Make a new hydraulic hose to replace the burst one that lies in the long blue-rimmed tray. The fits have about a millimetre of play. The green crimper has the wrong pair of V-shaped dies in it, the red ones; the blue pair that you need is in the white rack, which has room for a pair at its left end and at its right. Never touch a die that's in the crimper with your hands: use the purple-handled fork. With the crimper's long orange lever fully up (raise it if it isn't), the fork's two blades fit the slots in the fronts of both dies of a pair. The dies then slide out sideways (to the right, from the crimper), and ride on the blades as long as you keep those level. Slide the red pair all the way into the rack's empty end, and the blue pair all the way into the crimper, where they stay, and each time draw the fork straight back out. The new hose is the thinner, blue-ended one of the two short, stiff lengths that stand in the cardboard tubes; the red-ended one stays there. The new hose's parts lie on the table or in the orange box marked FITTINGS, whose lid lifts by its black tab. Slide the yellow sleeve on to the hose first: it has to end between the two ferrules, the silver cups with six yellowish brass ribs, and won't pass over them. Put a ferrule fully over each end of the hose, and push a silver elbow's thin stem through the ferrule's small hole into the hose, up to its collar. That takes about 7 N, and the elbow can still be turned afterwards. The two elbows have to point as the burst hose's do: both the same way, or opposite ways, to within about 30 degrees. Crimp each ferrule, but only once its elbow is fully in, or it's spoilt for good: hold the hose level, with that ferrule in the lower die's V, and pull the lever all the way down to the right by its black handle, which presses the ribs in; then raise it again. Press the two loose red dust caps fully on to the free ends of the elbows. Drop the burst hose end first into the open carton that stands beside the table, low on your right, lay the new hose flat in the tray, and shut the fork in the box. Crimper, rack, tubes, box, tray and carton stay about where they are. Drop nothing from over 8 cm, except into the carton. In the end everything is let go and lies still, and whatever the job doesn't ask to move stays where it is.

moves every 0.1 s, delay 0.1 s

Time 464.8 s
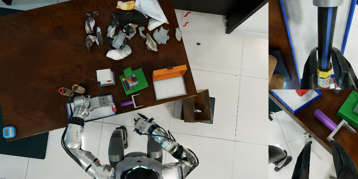C584 R507781240435553554557487581028e570759187 L448786251509599487521485403018e442722215

R501499503 L490501500500501505490
R501499503499500499500 L490502499499500505490
R502499503 L490502499499500505490
R502500502499501499500 L490502500500500505490
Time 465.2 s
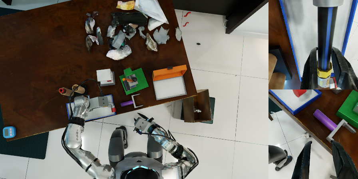C584 R507781241436554554557488581028e570759188 L447786250506599487520486403018e443722215

R502500502 L489501500500500505490
R502500502499501500500e502498505 L489501500500500505490
R501499502e503497506 L489502499499500505490
R501499503499501500500 L489502499500500505490
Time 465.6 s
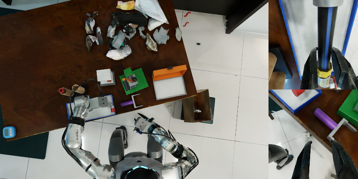C584 R508781241436555553557489581028e570759189 L446787250504599487520486403018e443722215

L490501499500500505490
R502501502 L491501500500500504490e502495502
R502501502 L492501499499499503490e502496503
R502500503 L493500499
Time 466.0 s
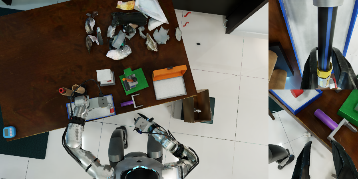C584 R507781240435555552557490581028e570759189 L445787251501599487518487403018e443721215

R502500503 L493501498
R502500503 L493501500500499503490
R502500503 L493500500500499503490
R502500503 L494500500500499503490
R502500503 L494500500500499503490
R502500503 L493500500500499503490
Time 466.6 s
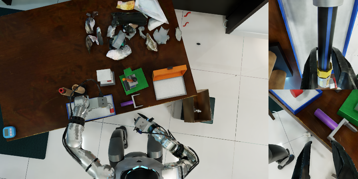C584 R507781241435555552557490581028e570759189 L445787250502599486519486403018e443721215

R501500502 L493500500500499503490
R501500502 L493500500500499503490
R501501502 L493500500500499503490
R501500502 L493500500500499503490
R501500502 L493500500500499503490
R501500502 L494499501
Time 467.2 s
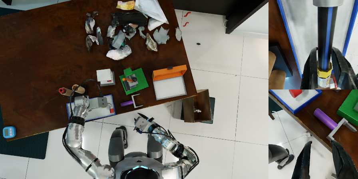C584 R507781241436556553558490581028e570759189 L444787250501599486519486403018e443721215

R501500502 L496499501
R501500502 L498499501
R501500502
R501500502
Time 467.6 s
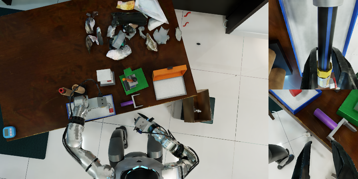C584 R508781241436556553558490581028e570759189 L443787250500599486520487403018e443721216

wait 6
L500504500
L499508500
L499511500
L498511499
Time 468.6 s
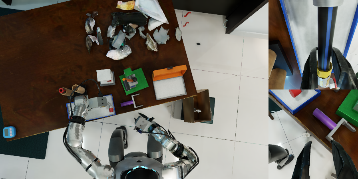C584 R508781241436556553558490581028e570759190 L444789251500599487520487403018e444722216

L498510498
L498509498
L499508498499500500490
L499508499
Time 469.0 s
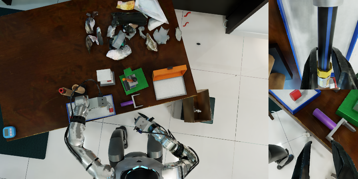C584 R508781241436556553558490581028e570759190 L443791251500599487520487403018e445724217

L499507499
L498507498
L498506498
L498506498
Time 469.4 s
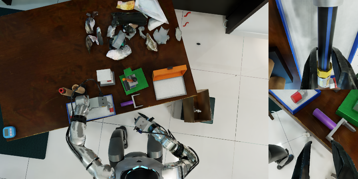C584 R508781241436556553558490581028e570759190 L443793251500599486520486403018e445725217

L498506498
L499506497
L499506498
L499505498
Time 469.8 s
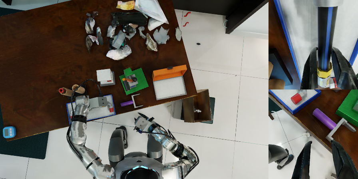C584 R508781241436556553558490581028e570759190 L443795251500599486520487403018e446726217

L498505498
L498505498499499500490
L499506498
L499506498
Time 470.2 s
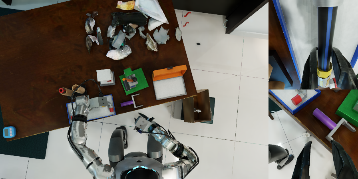C584 R508781241436556553558490581028e570759190 L443796251500599486520486403018e447727218

L498506497
L499504497
L499503498
L499502498
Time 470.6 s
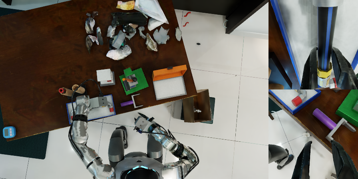C584 R508781241436556553558490581028e570759190 L443797251500599486520486403018e447728218

L499502498
L499502497
L499502497
L499502497
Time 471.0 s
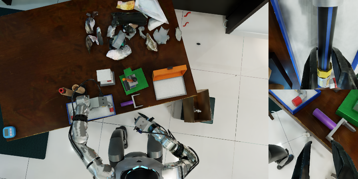C584 R508781241436556553558490581028e570759190 L443797251500599486520486403018e447728218

L499502498
L499502498
L499501498
L499501498
L500501498
L499501499
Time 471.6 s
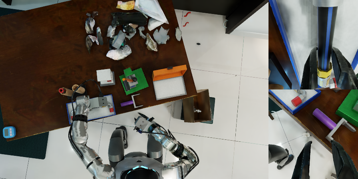C584 R508781241436556553558490581028e570759190 L443797251500599486520486403018e447728218

L499501499
L499501499
L500501498
L500502498499500499514
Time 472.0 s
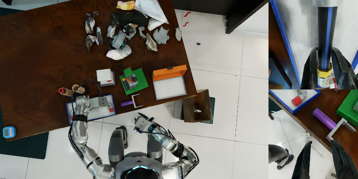C584 R508781241436556553558490581028e570759190 L443797251500599486520486403018e447728218

L500502498499500499514
L499501499499500500511
L500502498
L500502498
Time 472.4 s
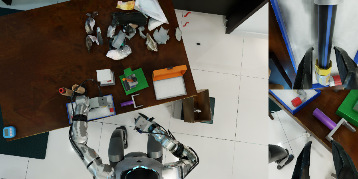C584 R508781241436556553558490581028e570759190 L443797251500599485520486403030e447728218

L500502498
L500502498
L500501498
L500502498
L500502498
L499501498
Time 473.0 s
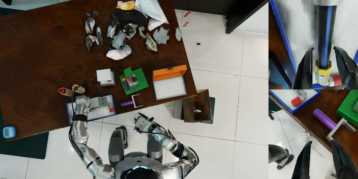C584 R508781241436556553558490581028e570759190 L443797251500599485520486403030e447728218

L499501498
L499502498
L500502498
L500502498
L500496498
L499490498
L500485497
L502485497
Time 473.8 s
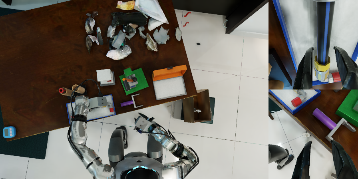C584 R508781241436556553558490581028e570759190 L443794251500599485520486403030e446726217

L502485497
L503486497
L502486495
L502486493
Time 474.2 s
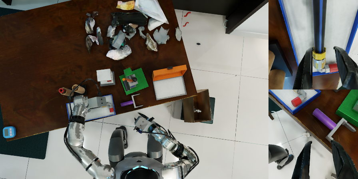C584 R508781241436556553558490581028e570759190 L443788250499599485520486403030e444722216

L502486493
L503486493
L503486493
L503486492
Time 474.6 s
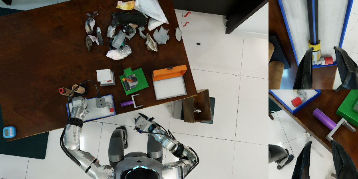C584 R508781241436556553558490581028e570759190 L442782248499599485520486403030e441717214

L503492494
L503497497
L502501499
L502500499
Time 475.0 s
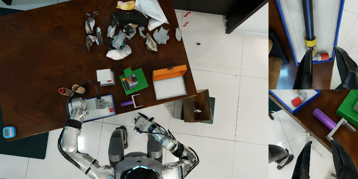C584 R508781241436556553558490581028e570759190 L442780247499599485520486403030e440715212

hold
L502501499
hold
hold
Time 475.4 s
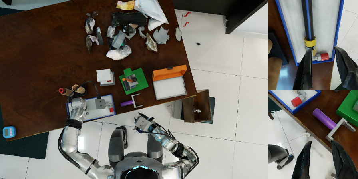C584 R508781241436556553558490581028e570759190 L443779247499599485520485403030e440715212

R500500501e500500502
R500500504499502501500e498501503
R500501507498505502500e496502504
R500502511497509503500e494503506
R500504514496512503500e493503508
R500505515494514503500e491504510
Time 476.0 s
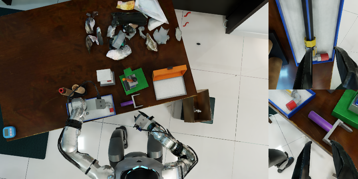C584 R508780246440554559566492575028e568760192 L443779247499599485520485403030e440715212

R500507514492515503500e489504510
R501509514491516503500e488504510
R502510514490516503500e487504511
R502511513489517502500e486503512
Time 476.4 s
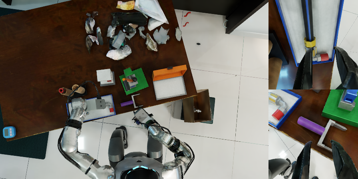C584 R507782251448557564578500563028e565761195 L443780247499599485520485403030e440715212

R501511510488517501500e485502513
R501512506486516500500e485502514
R500512503486514499500e485501513
R499511500485512498500e485500513
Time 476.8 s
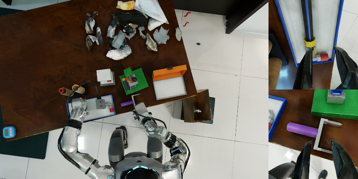C584 R508786255463566565590508543028e559762200 L443780247499599485520485403030e440715212

R499510498486510497500e485499513
R498509495486508496500e485499512
R498507494487507495500e486499511
R497505493488505496500e487498510
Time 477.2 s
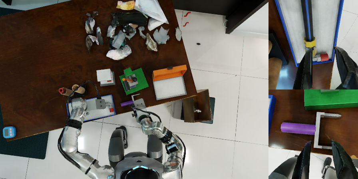C584 R508788255473576560595509531028e554762204 L443780247499599485520485403030e440715212

R498504492490504496500e490498508
R498503493492502496500e491498506
R498501495494501497500e493498505
R497501496496500498500e495499504
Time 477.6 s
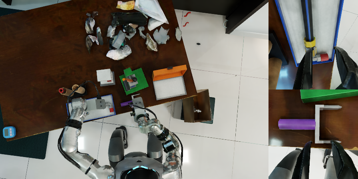C584 R508789252481584551597507524028e551761207 L443780247499599485520485403030e440715212

R498500498e498499502
R497499499
R496499499
R497499499
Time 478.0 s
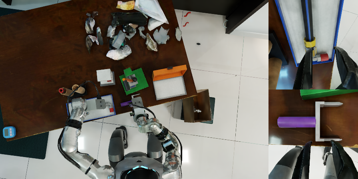C584 R508789252482585550597507523028e550761207 L443780247499599485520485403030e440715212

R497498499
R497498500
R497498500
R497498500
R497499499
R497499499
R497499500
R497499500
R498499500
R498499500
R497501501
R496504503
R495506504
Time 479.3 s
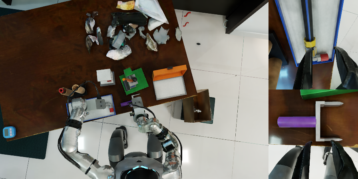C584 R507790252482585549597507524028e550761207 L443780247499599485520485403030e440715212

R496505505
R496504505
R496504504
R496504504
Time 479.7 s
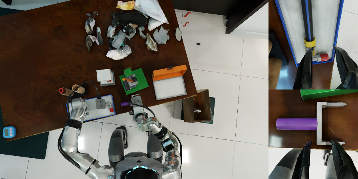C584 R507792253482585549597507524028e549761208 L443780247499599485520485403030e440715212

R496503504
R497502504
R496502503
R496502502
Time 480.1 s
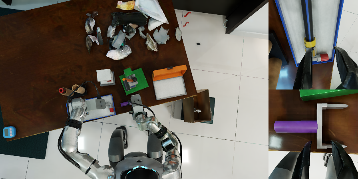C584 R506794254482585549597508524028e549761208 L443780247499599485520485403030e440715212

R497501503
R497501503
R497501503
R497501503
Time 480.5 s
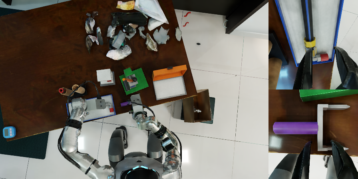C584 R506795255482585549597508523028e549761208 L443780247499599485520485403030e440715212

R496501503
R496501503
R496501503
R497501503
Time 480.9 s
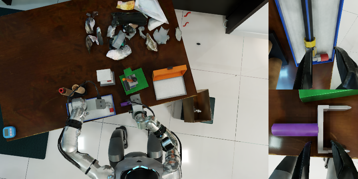C584 R506796255482585549597507523028e549760209 L443780247499599485520485403030e440715212

R497501503
R497499502
R497498502
R497498501
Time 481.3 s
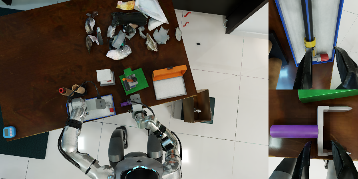C584 R506797256482585549597507523028e548760209 L443780247499599485520485403030e440715212

R497498501
R498498501
R498498501
R497498501
R498498501
R498498501
R498498501
R498498501
R498498501
R498498501
R498499501
hold
R499500500500499500472
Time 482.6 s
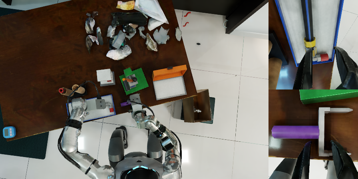C584 R505796256481585549597507524028e548760209 L443780247499599485520485403030e440715212

R499500500500500500472
R500500500500500500487
R500500500500500500494
R500500500500500500494
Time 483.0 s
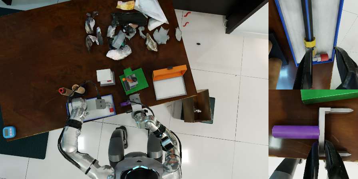C584 R505796256481585549597508524008e548760209 L443780247499599485520485403030e440715212

R500500500500500500494
R501494500
R503488500
R503483501
R501483501
R504484501
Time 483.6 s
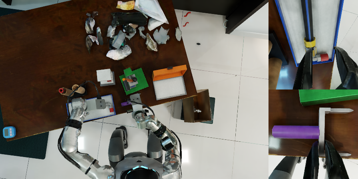C584 R506792256482585550597506524008e549760210 L443780247499599485520485403030e440715212

R506484501
R507483502
R504488502
R507493503
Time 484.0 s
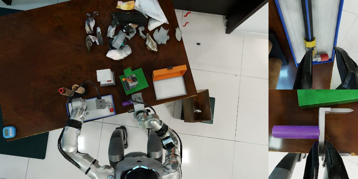C584 R508788257482585550597506524008e550759211 L443780247499599485520485403030e440715212

R511496504
R514496506
R513496505500500501494
R513496505
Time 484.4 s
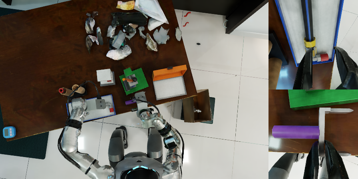C584 R514787259483585550597505524008e553758211 L443780247499599485520485403030e440715212

R511496505
R512497506500501502494
R513498506e504500498
R515499506e505500498
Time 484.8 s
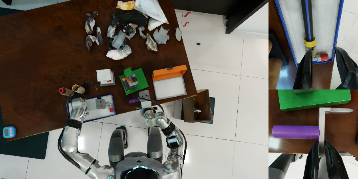C584 R517787260482585550597506524008e556757212 L443780247499599485520485403030e440715212

R517500507
R519500507
R517500506
R512500505
